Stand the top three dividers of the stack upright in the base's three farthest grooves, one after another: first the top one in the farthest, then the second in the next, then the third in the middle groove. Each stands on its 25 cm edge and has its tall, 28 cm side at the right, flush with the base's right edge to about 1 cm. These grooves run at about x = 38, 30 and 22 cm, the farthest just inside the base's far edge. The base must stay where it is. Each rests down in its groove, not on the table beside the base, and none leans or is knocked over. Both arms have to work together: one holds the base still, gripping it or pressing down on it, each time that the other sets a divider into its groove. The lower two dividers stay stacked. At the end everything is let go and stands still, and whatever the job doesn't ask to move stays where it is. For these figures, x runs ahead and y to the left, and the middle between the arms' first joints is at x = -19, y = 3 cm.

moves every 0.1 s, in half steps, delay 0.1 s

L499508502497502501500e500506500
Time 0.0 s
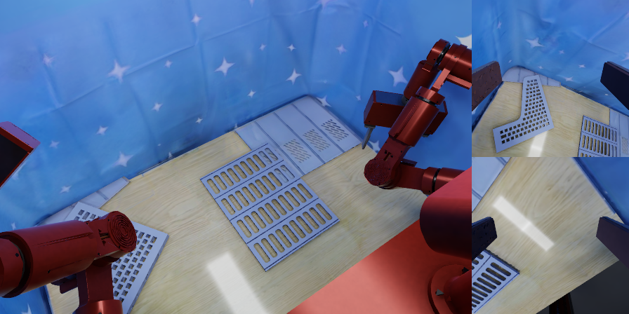C552 R603682394499600501598501479094e586657358 L416603320459564565559465572094e459614298

R503498507 L499532504488508504500e501522498
R503498507 L498564511474518509500e501544496
R502498504 L496596512463528511500e501564491
R501498503 L499624512456536511500e505582486
L504646508449542511500e508594478
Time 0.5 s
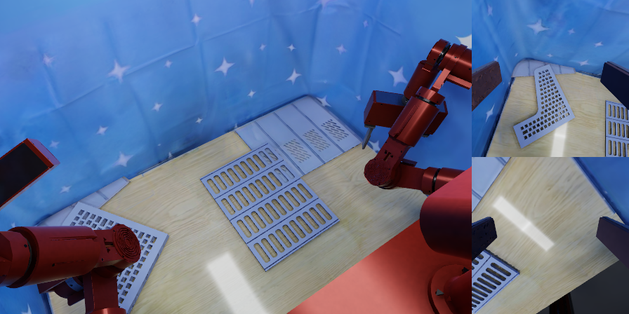C552 R603682394499600501598501479094e586657358 L415622323466577554576489564094e459626296

L510664500445550509500e512602469
L518676488446556504500e517606461
L529682476448560501500e523604453
L539682464451562498500e528602446
L546674454454560493500e528592442
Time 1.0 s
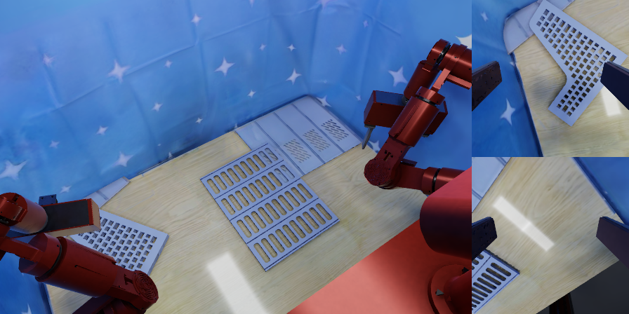C552 R603682394499600501598501479094e586657358 L421668319483595525598514514094e463651286

L548658448459556489500e528578442
L549636446467550487500e528566446
L545610449475540487500e526552452
L537580457482530487500e521536463
L523546474490516493500e512520479
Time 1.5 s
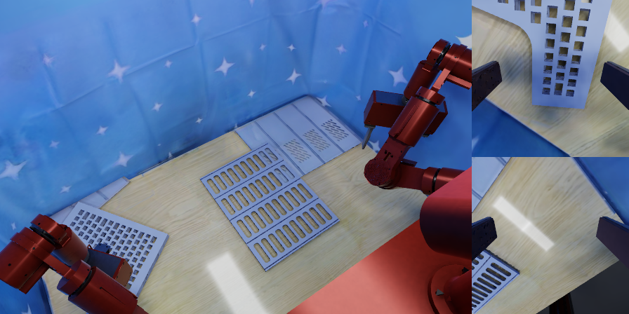C552 R603682394499600501598501479094e586657358 L432701307499600501595501468094e469667274

L510516490497504498500e507508493
L504502498
hold
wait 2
L503514499504500505500
L501530498507502507500
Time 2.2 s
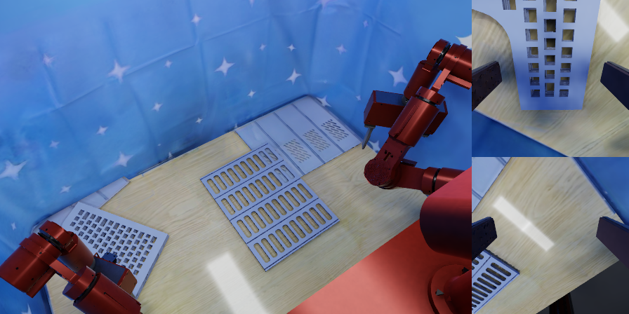C552 R603682394499600501598501479094e586657358 L433704306498600501594502466094e470670270

L502526497
L503516499e492514480
L502508501e483512483
L499506497
hold
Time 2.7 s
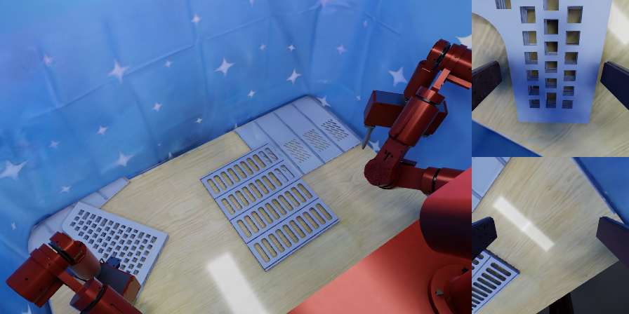C552 R603682394499600501598501479094e586657358 L433708306496600503594504466094e472674266

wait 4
L500502500
L500506500
L500510500
L500506500e488506489
Le487506491
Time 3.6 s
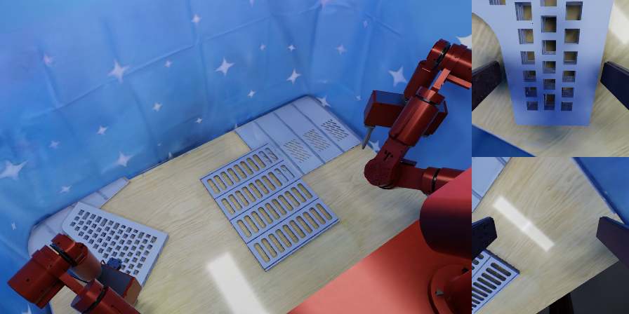C552 R603682394499600501598501479094e586657358 L433710306496600503594504466094e471674265

hold
hold
hold
L500502500
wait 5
L500502500500500500472
L500502500500500500472
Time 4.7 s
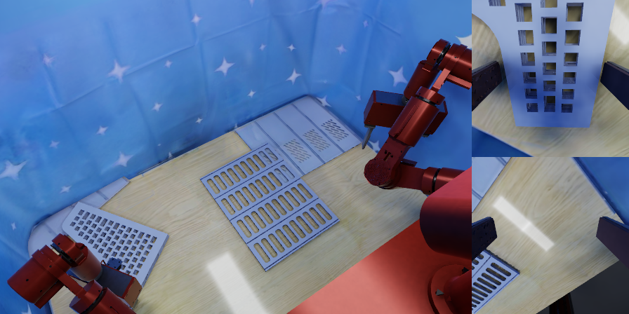C552 R603682394499600501598501479094e585657358 L433710306497600503594504466085e470675264

L500500500500500500481
L500500500500500500481
L500500500500500500481
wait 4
R478504504494508501472 L497482493503498509490
R455508505489516505472 L497462486506498519490
R426514509482522509486 L507448497511502527490
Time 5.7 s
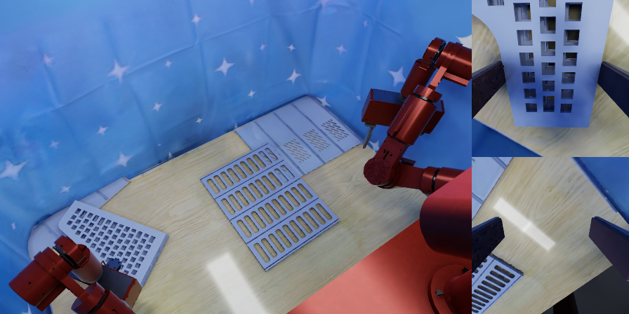C552 R599683396498600497596501472070e584654358 L432706304489599505594512467086e472676263

R405518515476530510500 L515442510513504534490
R390518511472536510500 L534448543518512537490e524514483
R381518507470538511500e487466515 L547456569520518538490e525514481
R383514497469540513500e496476517 L552458580520522538490
R390514487466540513500 L552456580520520538490
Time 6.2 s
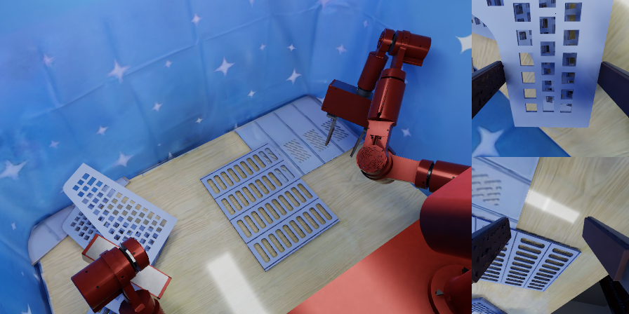C552 R570688397484595474580498441067e577645358 L442693317459588524579547461086e478679259

R396510474466542513500 L552458580520520538490
R400506465468542514500 L552458580522520539490e493506493
R404506460469542513500e494506484 L555462579521522536490e476506496
R405506458468542512500e504526481 L553466578519526535490
R420508464473536511500 L556474573519530532490
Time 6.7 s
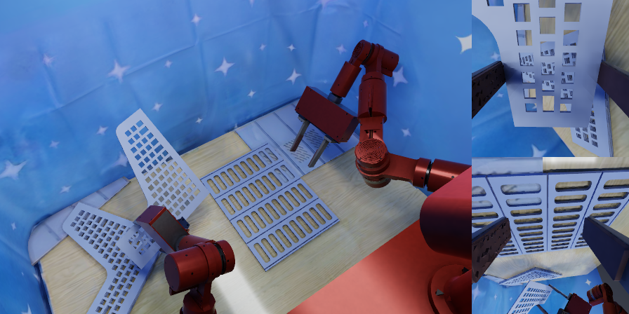C552 R546689391461583460554486417067e575642357 L455684336441566546553575460086e480681257

R433506471479530510500 L559482570520534528490
R453506477483520507500 L558492567519536525490
R470504484487514505500 L559498565517538524490e453508484
R485502494494508501500 L559500565516538523490e447504488
R497502498 L558496564518538522490
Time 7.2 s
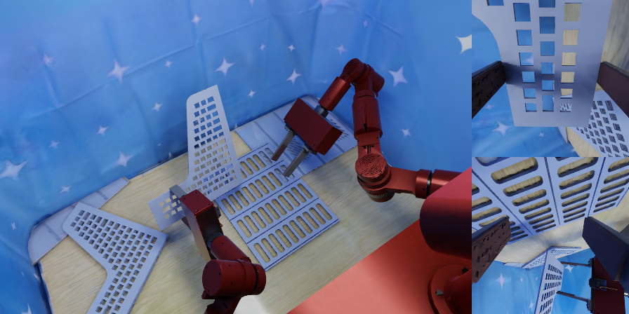C552 R533691384447573457535473410067e577648353 L473681356450540577516592463086e474683253

Re518524505 L572500564515534520490
Re523528509 L585504564512530518490
L585504549508516510490
L575506532e569498516
L558504521e566500507
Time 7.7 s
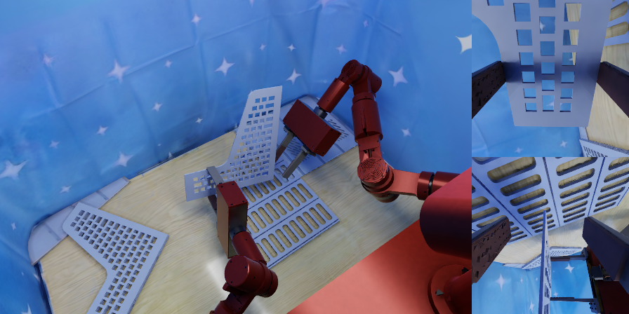C552 R532691384447573457536473410067e579652353 L492682370462526589497596471086e473682255

Re525526510 L541504514
Re523524509 L522500508
R503504499 L508498503
hold
hold
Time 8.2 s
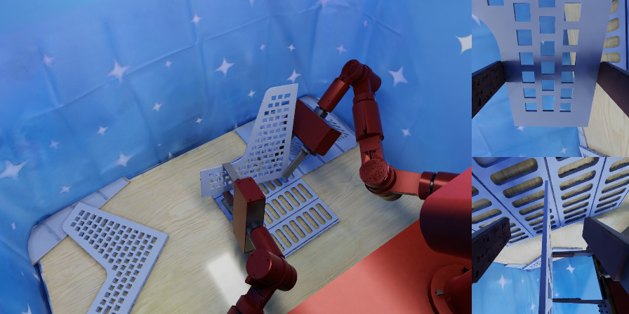C552 R533691384447574458535474410067e581654354 L497683371462527589498595470086e481682256

hold
hold
hold
hold
hold
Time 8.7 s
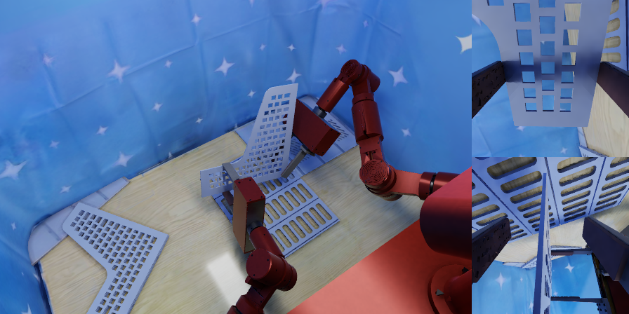C552 R532690384447573457536474410067e581654354 L497683371462527589498596470086e481682256

hold
R502500501499498502460
R502502504497498501460
R502502504497498501460
R503502502499498502467e521516515
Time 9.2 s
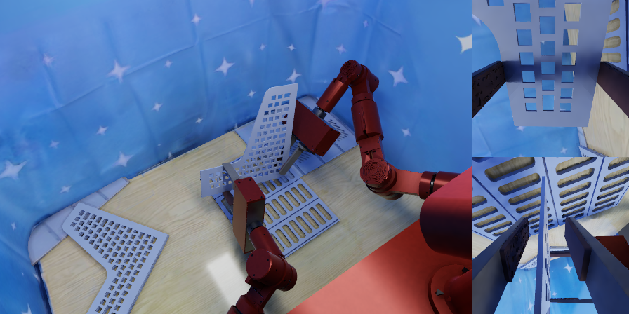C552 R532691384448572455537472411021e582654355 L497683371462527589498596470086e481682256

R502502501500500500479e519516511
R502504501
hold
hold
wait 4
L500500500500500500514
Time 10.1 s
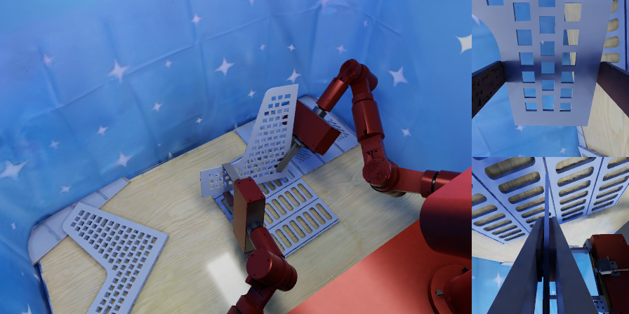C552 R532691384447572455538472412003e584656356 L497683371462527589498595470086e481682256

L500500500500502500509
L500500500500500500505
hold
hold
hold
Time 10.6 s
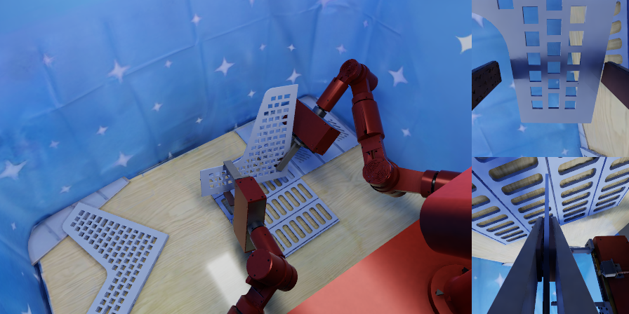C552 R532691384447572456537473411003e584656357 L498682372463526589497596471095e480682255

L508496481498502499500
L516492463498504499500
L517506473492516494500
Re516512509 L514522487484530489500e454510475
R495502521506496502498e523506523 L510530492480536486500e435504482
R492506543512492504498 L512530494480538484500
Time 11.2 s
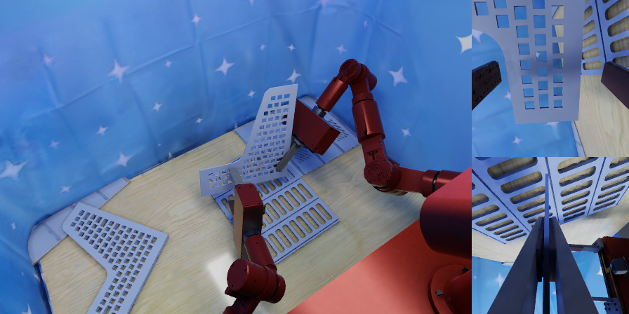C552 R532692385448573455539473412003e586656359 L502685366483537591498592462095e473683252

R484508569521490505498 L513532495476536486500
R477512586527488507498 L516532494474534489500
R474512601530486506498 L528536495465526495500
R473512606532486507498 L535538495457520502500
R477510593527488507498 L535530495463514504500
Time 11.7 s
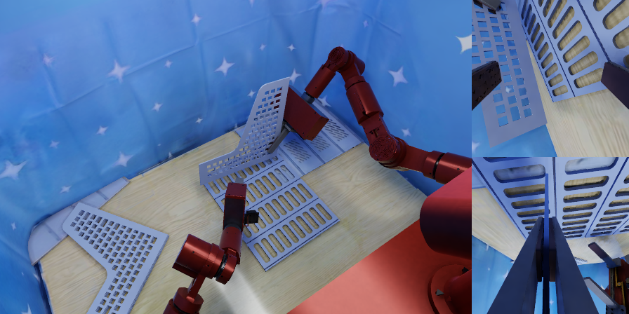C552 R525695408448579468551499414003e590649371 L508695364510564576490577437095e460678259

R482512575523490506498 L528524495471510504500
R492520543512496504498 L522518496478508504500
R499528516 L516512499484506501500
R501518503 L507506500492502502500
R502506501
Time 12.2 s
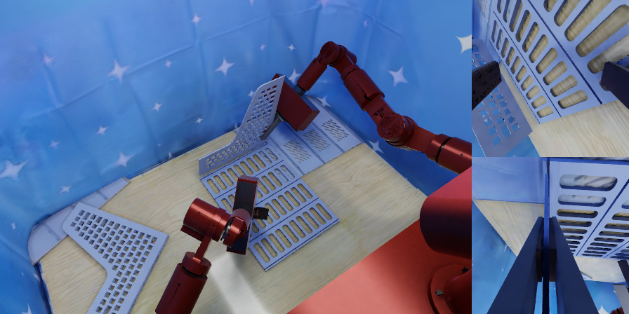C552 R523700418448581474555509417003e593643379 L513700363512577563484564425095e463672270

hold
hold
hold
hold
hold
hold
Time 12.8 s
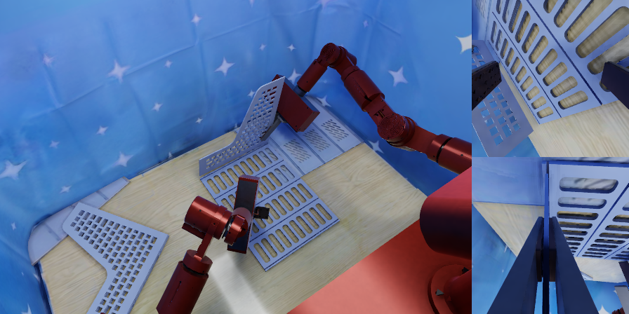C552 R523700418447581474555509417003e594643379 L513699363512577563484564425095e464671270

hold
R500502500 L500504500
R501504503 L499510502
R501504503 L498512503
R502506504 L499510502
R501506503498500499498 L498510499
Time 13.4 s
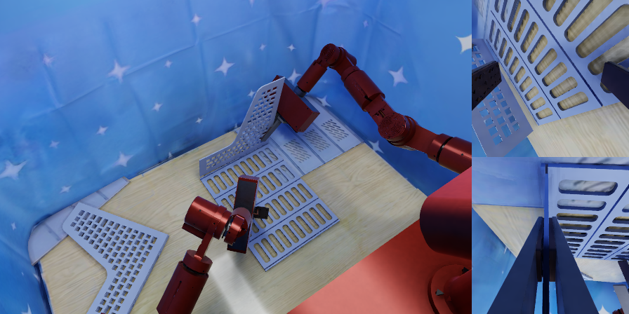C552 R523701419447581474555509417003e594643379 L513701364512577563484564425095e463671270

R501506506e507486515 L498510496
R501502506 L496510495e485500497
R501502503 L497508493e485498497
L499506494
L499504494
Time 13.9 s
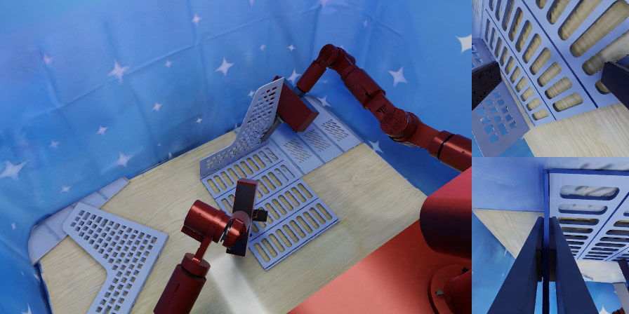C552 R523702419448581473555508417003e595642381 L512703363512576563485565425094e462672269

L499502497
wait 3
R500502500 L498504499
R502506501 L499504497
R503506499
R501506498
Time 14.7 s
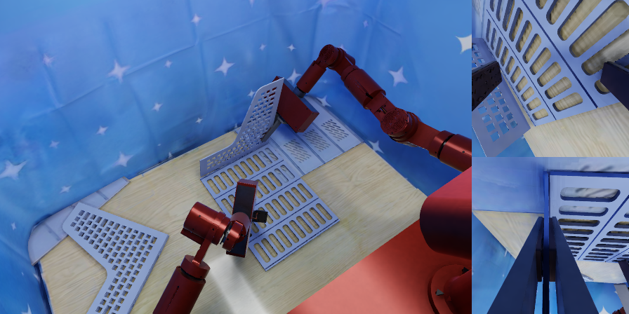C552 R523702420448581474554508417003e596642381 L512703363512576564485565426094e461672268

R502504497e502500501
R503504495
R503504495e498500499
R502502497e498498499
Le489496502
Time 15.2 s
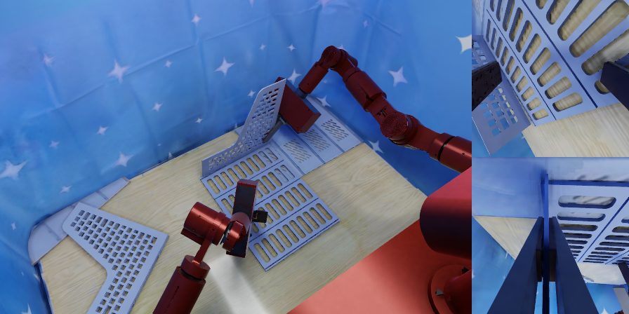C552 R525703420448581474554508416003e596644380 L512703363512576564485565426094e461672268

Le489496502
hold
hold
hold
R495502497498498499498
R488502492497496498498
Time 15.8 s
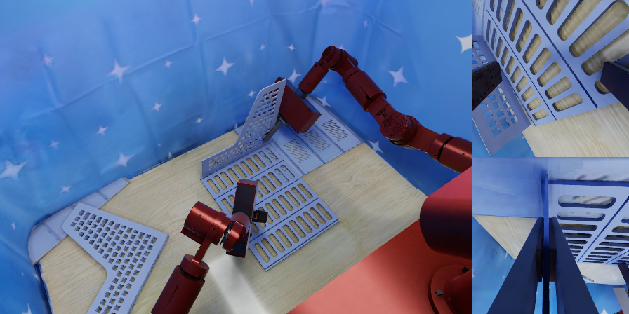C552 R524703420448581474555508417003e596643380 L512703363512576564484565426094e460672269

R492502494498498496498
R497504498501500496498
R500506500501500496498
R499506502501500496498
R499506502502500494498
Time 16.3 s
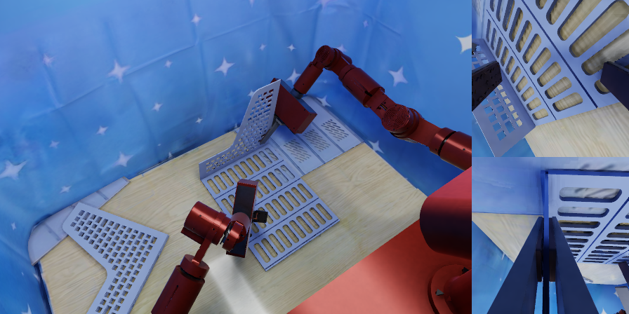C552 R522704418450582472556506417003e596640382 L512703363512576564484565426094e460672269

R502506501
R502504501
hold
hold
hold
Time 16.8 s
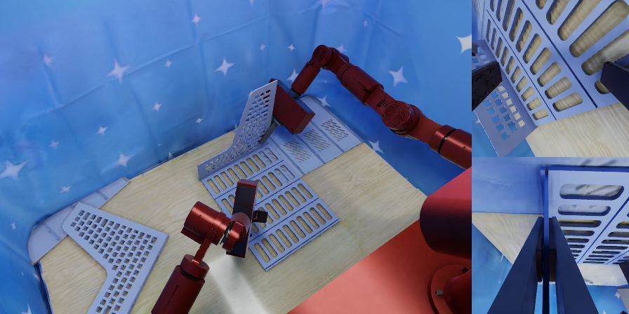C552 R522704418452583473556505417003e596638383 L512703363512576564484565426094e460672269

hold
R503502499501500498540
R503502499501500498540
R500502500500500500540
R500500500500500500531
R500500500500500500515
hold
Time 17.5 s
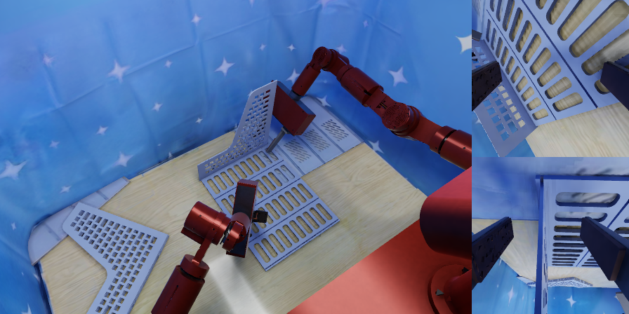C552 R523705418453584473555504417066e595639382 L512703363512576564484565426094e460672269

hold
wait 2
R512494504503500495500
R526490508507500490500
R539488510510500485500 L501492506
R551486514512500479500 L505484513
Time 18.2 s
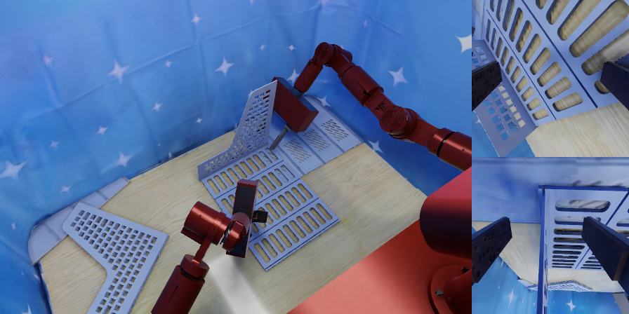C552 R528703421458588477556505417066e594640381 L512703363512576563485565425094e460671269

R550486512511500481500 L499472504
R543486512511500484500 L492462490
R530490509508500488500 L487458486
R523492506506500492500 L487458486
R512496504 L493476493
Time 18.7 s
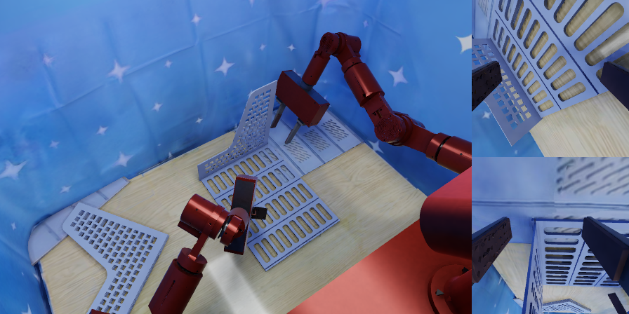C552 R538700423470594485556504417066e592643378 L511694361512577563484564425094e459669272

L498492499
hold
hold
L493496503e499502497
L472486510501492498500e502502497
L441474518503480499500e507504497
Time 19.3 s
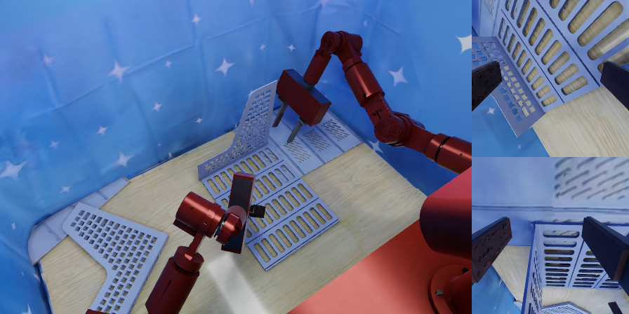C552 R539699424471595485556504417066e591643378 L508692362511576563486564425094e459668272

L410466521503470499500e513504499
L382462516499460497500e517506497
L359468500496452495500e518506498
L344480480492446494500e519506496
L332494454485440490500e519506496
